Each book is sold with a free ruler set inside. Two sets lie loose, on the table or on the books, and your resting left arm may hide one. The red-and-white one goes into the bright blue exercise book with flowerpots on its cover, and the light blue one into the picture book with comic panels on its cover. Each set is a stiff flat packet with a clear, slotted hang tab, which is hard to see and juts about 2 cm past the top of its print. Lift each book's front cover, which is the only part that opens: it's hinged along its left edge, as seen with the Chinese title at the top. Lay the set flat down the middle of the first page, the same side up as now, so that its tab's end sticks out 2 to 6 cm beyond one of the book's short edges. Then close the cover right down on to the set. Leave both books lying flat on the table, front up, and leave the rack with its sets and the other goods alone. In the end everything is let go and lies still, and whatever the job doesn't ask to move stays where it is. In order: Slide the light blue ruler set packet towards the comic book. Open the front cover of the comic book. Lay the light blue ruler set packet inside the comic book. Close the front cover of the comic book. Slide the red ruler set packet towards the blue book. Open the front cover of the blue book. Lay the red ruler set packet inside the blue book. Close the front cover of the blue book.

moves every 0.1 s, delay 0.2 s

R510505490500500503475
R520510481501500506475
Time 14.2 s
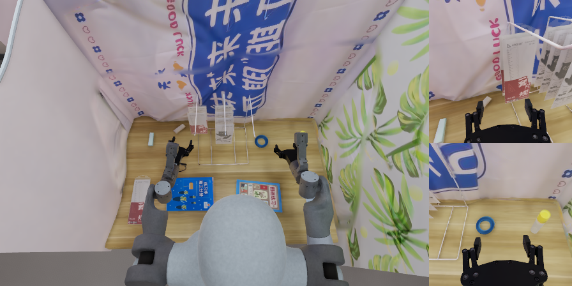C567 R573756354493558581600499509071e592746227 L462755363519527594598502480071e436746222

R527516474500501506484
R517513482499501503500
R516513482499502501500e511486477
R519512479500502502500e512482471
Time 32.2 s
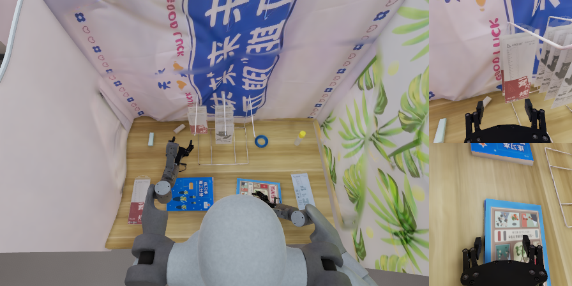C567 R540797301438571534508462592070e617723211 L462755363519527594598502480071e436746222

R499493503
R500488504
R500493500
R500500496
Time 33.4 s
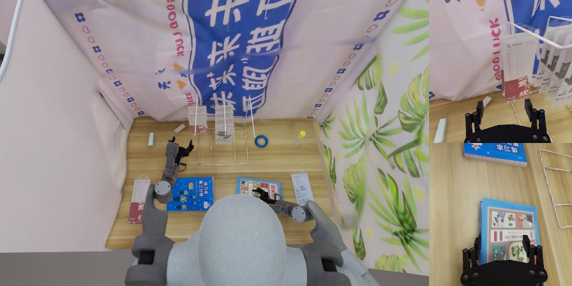C567 R540793304438571534509463592070e618724214 L462755363519527594598502480071e436746222

R501479510
R501492505
hold
hold
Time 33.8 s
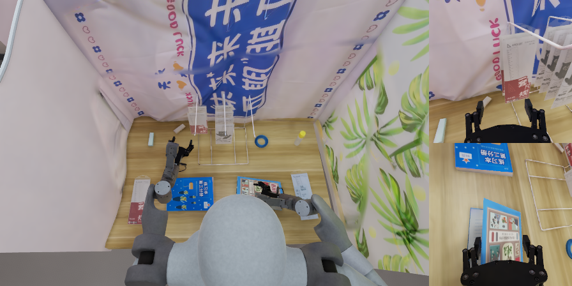C567 R541783308438570535508462592070e620722216 L462755363519527594598502480071e436746222

hold
hold
hold
hold
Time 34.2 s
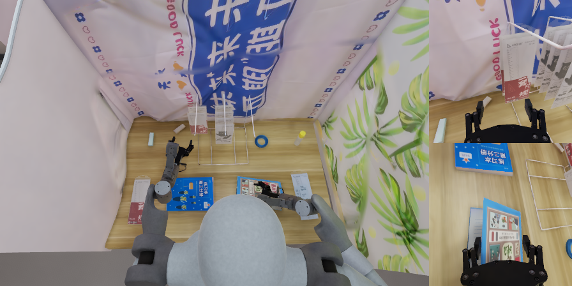C567 R541783308438571534508462592070e620722216 L462755363519527594598502480071e436746222

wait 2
R499496491
R498492483
R485492490499496496500
R472492501499493492500
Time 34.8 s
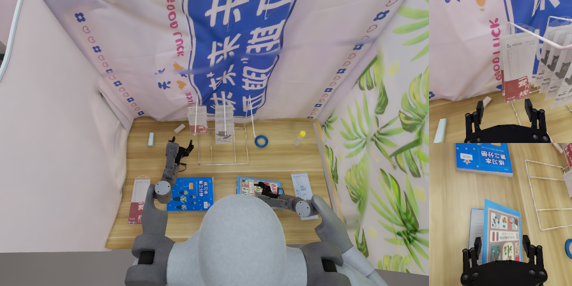C567 R541781307438570535508462592070e620722216 L462755363519527594598502480071e436746222

R469487512501492493500
R471486521502490492500
R473488528502488489500
R483489523503493494500
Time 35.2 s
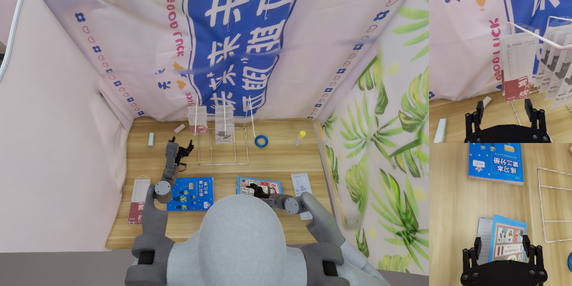C567 R532780305444578526495465594070e619726225 L462755363519527594598502480071e436746222

R488490523503493494500
R490497521501489489500e494497557
R491493529503486488500e495490564
R499493531504486488500
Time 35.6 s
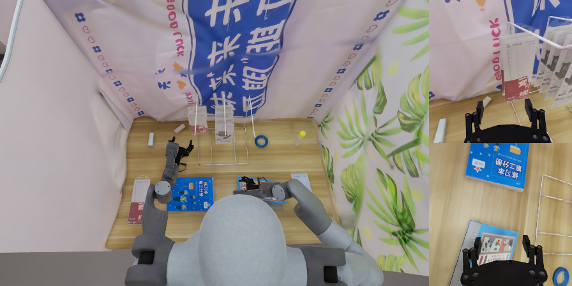C567 R525778312451585519478467592070e614732243 L462755363519527594598502480071e436746222

R503496528504486489500
R505498524503485489500e496480542
R510501522503485489500e501474539
R517500524504485488500
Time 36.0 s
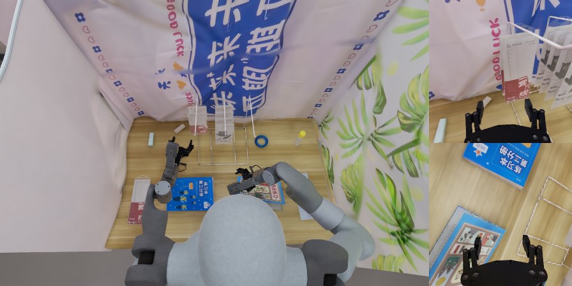C567 R525777321463592512454470584070e612728263 L462755363519527594598502480071e436746222

R521503521503485489500
R522504520503485491500
R528505518503484491500
R532506516502484491500e509474513
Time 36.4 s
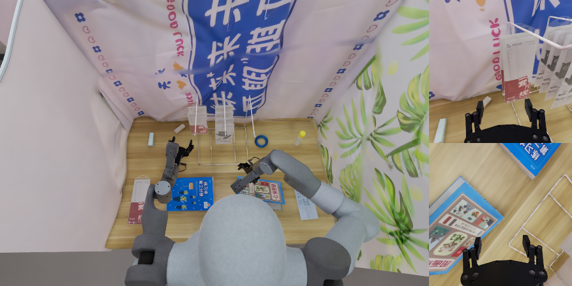C567 R532779329475596508432476570070e613718275 L462755363519527594598502480071e436746222

R534508515502485492500e510474510
R536507516503485493500
R525505510501491495500
R525506508500492496500
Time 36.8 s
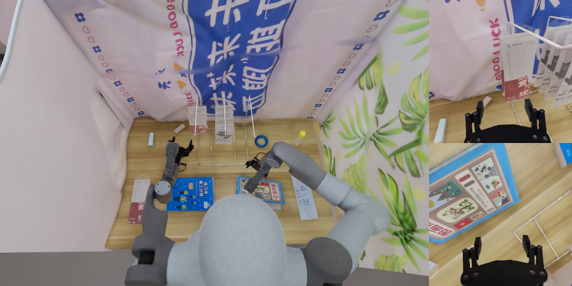C567 R544782334484599506415484550070e616710279 L462755363519527594598502480071e436746222

R530509507500488496500e509478503
R530509507501490496500e509476504
R533505509501490495500
R534507508500488496500
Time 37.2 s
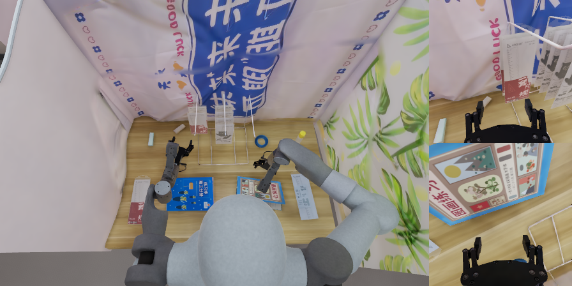C567 R555785336489599504408488537070e619705279 L462755363519527594598502480071e436746222

R535510506500489497500
R535510504499490497500e506488498
R536511503498490497500e505488499
R537509506499490497500
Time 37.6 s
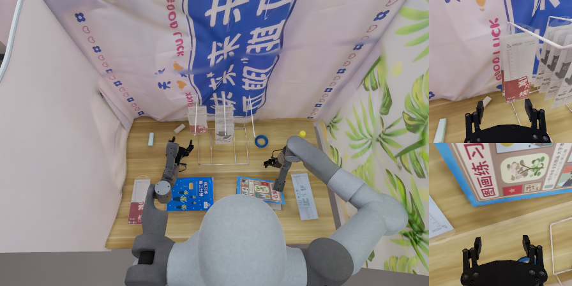C567 R568788339493600503402493520070e621700278 L462755363519527594598502480071e436746222

R522506503500494498500
R522507500499495498500
R528510499498491499500
R534512499497492498500
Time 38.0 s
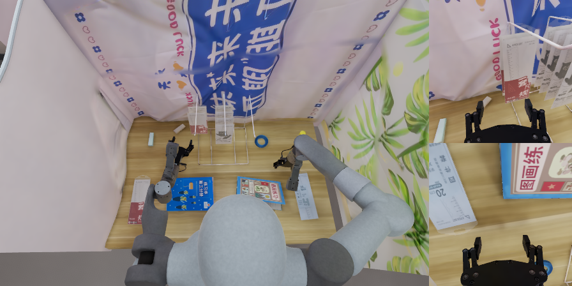C567 R579791340497600501401497510070e623697278 L462755363519527594598502480071e436746222

R522509498498495499500
R516508498498496499500
R515508497498496499500e500495502
R515508497499497500500e501494502
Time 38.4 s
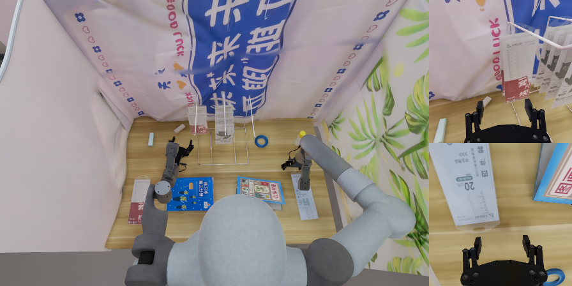C567 R590795341499600499400499498070e623697277 L462755363519527594598502480071e436746222

R513505499499497499500
R512504498
R507504499499498500500
R507505498
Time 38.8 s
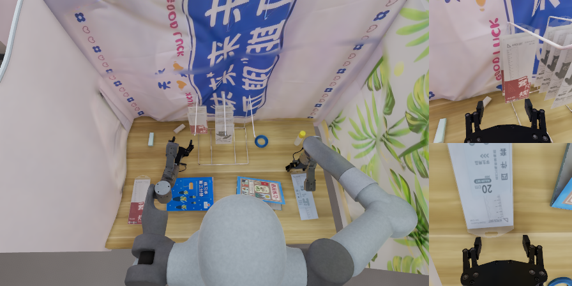C567 R596798340500600497400500494070e624696277 L462755363519527594598502480071e436746222

R507505497499498500500e499492504
R507504497e499490506
R509501502500498499500
R504500502
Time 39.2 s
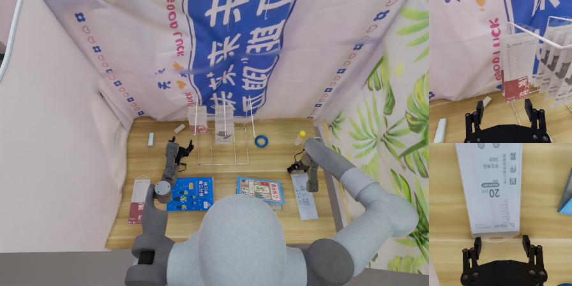C567 R598800339499600496400499491070e624696277 L462755363519527594598502480071e436746222

hold
hold
hold
hold
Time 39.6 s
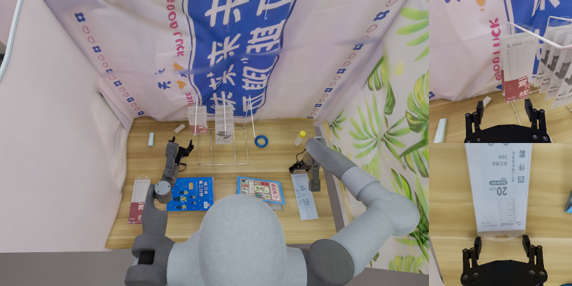C567 R600800339500600496401500490070e624694278 L462755363519527594598502480071e436746222

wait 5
R500502503
R500503505
R500502504
R500505501e496495507
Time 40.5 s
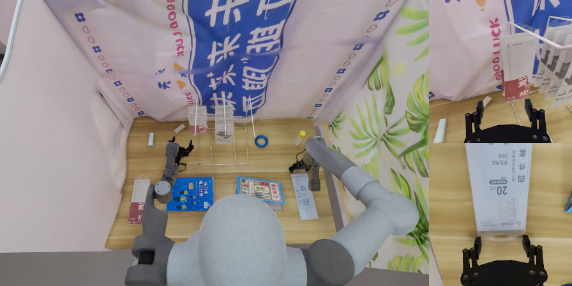C567 R600800340500600496401500490070e623694278 L462755363519527594598502480071e436746222

R500507501e495494508
R501503503
R500501503
R500502501
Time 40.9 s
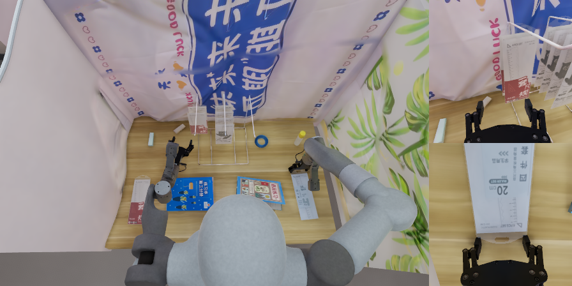C567 R600802340500600495401499489070e622693281 L462755363519527594598502480071e436746222

R500503501
R500503500e497493506
R500504499e496492507
R500500500
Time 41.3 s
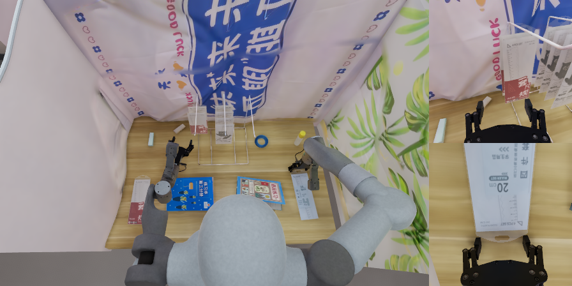C567 R600802341500600496401499490071e621693281 L462755363519527594598502480071e436746222

hold
hold
hold
hold
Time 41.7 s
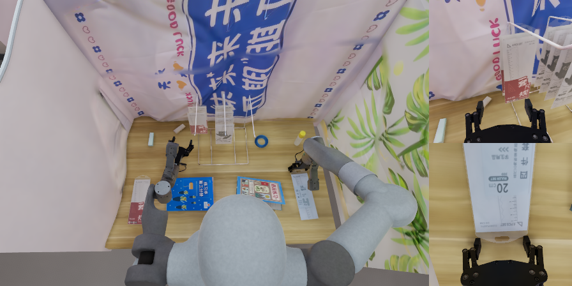C567 R600803341500600496401499489071e621691283 L462755363519527594598502480071e436746222

R500500498
R501500496
R501501494
R502501494
R502501494e501493501
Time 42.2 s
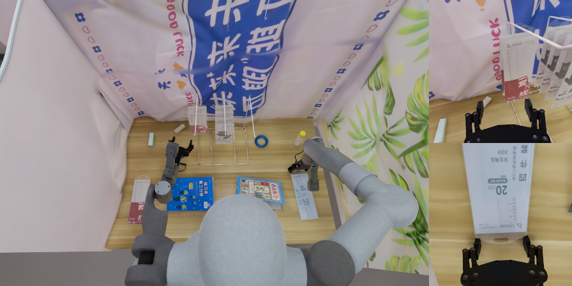C567 R600803340500600496401499489071e621690282 L462755363519527594598502480071e436746222

R502501493e500492501
R502501495
R501501497
R501501498499500500483
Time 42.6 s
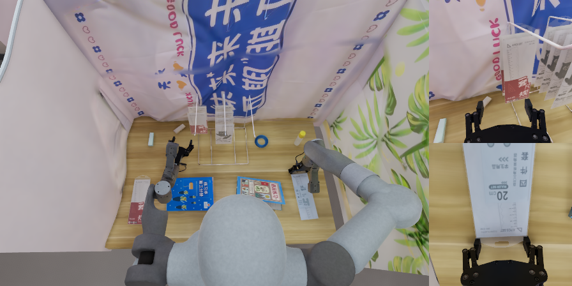C567 R600803339500600496401500490071e622688282 L462755363519527594598502480071e436746222

R500501498499500500483
R499501498500500500487
R499501498500500500487
R500501498499500500487
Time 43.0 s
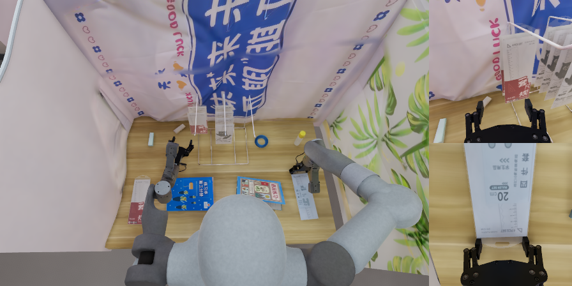C567 R600803338500600496401500490068e622688282 L462755363519527594598502480071e436746222

hold
hold
hold
hold
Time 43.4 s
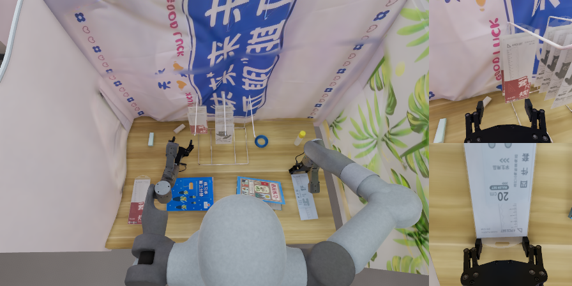C567 R600803338500600496401500490068e622688282 L462755363519527594598502480071e436746222

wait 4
R500495499
R499488499
R496481501
R494478502
R496485503
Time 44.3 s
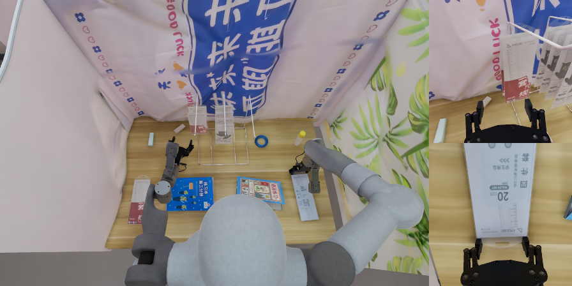C567 R600800337500600495401500490068e622687281 L462755363519527594598502480071e436746222

R499494503e500493501
R500498502e499495502
R499498503
R499498502
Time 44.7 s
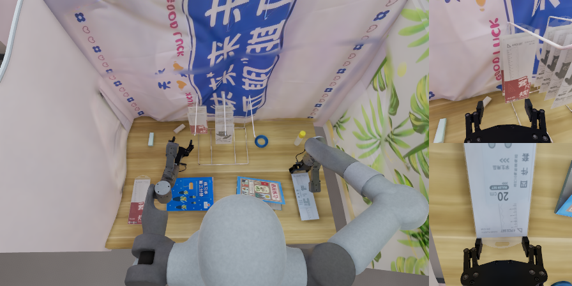C567 R599796337500600495401500490068e623684281 L462755363519527594598502480071e436746222

R500499502
hold
hold
hold
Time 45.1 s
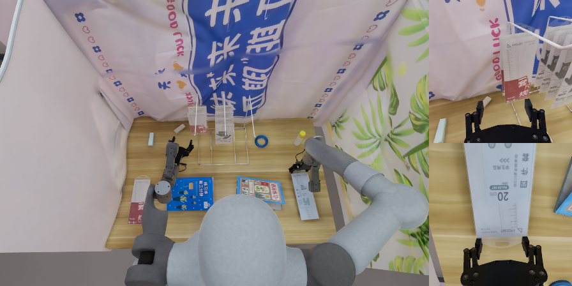C567 R598796337500600495401500489068e623684281 L462755363519527594598502480071e436746222

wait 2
R487482500500495500490
R473464500500490500490
R465456500501488501490
R464458499501489500490
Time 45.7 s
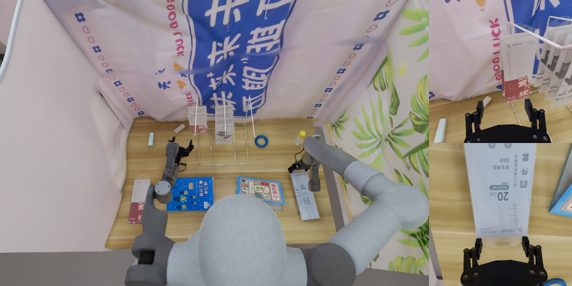C567 R595791337501600494401500485068e623682281 L462755363519527594598502480071e436746222

R462462496501489500490e492473508
R459464494501487500490e489471510
R458466492501487499490
R457469489501488499490
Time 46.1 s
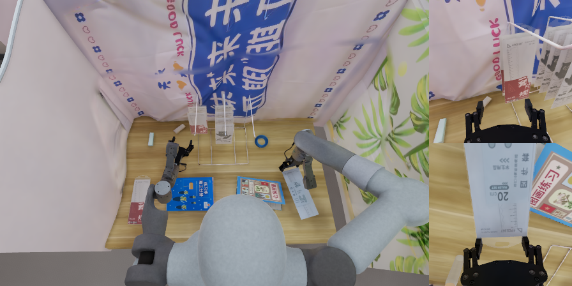C567 R579775336500600495405499470068e621673283 L462755363519527594598502480071e436746222

R462477488501489500490
R467483489501490500490
R469486488500492499490e483481510
R468488487500492499490e480480511
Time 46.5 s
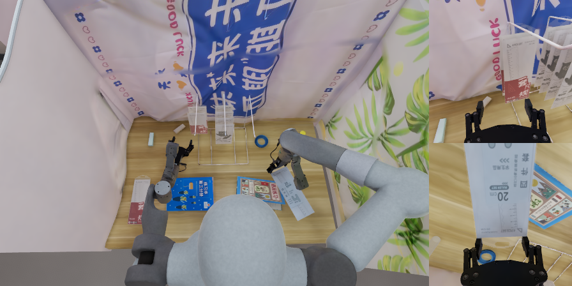C567 R563764331501600496411499455068e616664287 L462755363519527594598502480071e436746222

R469490486501491499490
R470491485500492500490
R469494484500492500490
R469496483500492499490
